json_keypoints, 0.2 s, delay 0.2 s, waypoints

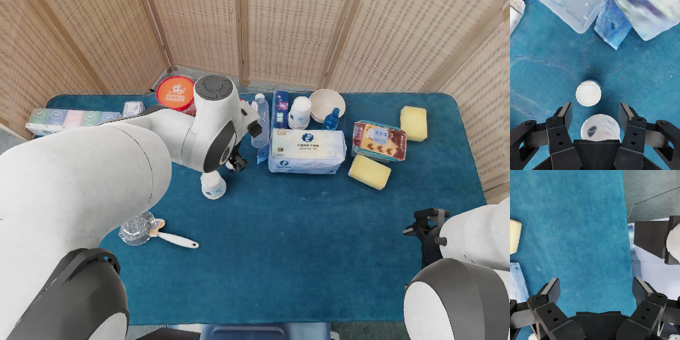R 325 -253 317, -1 2 -100, -100 2 1, 85. L 570 124 84, 0 -2 -100, -70 -72 2, 55. Camera 249 16 858, 36 4 -93, 13 -99 1
{"right": {"points": [326.8, -254.4, 436.5, 377.9, -253.9, 315.9, 273.0, -251.2, 317.2]}, "left": {"points": [571.0, 125.8, 204.2, 544.3, 96.9, 84.8, 596.4, 150.5, 83.6]}}

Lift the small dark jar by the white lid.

{"left": {"points": [574.6, 123.2, 196.1, 548.7, 96.0, 76.1, 600.3, 150.4, 76.1]}}
